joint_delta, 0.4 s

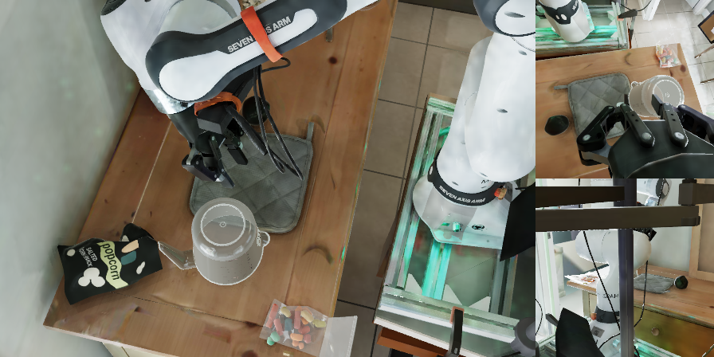R joints 9 1 8 -120 16 95 19, 387 192 172, -47 14 -87, 13 99 9, 46. Camera 172 698 1122, 14 -47 -87, -96 -29 0

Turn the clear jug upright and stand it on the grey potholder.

R584640568690347520391499
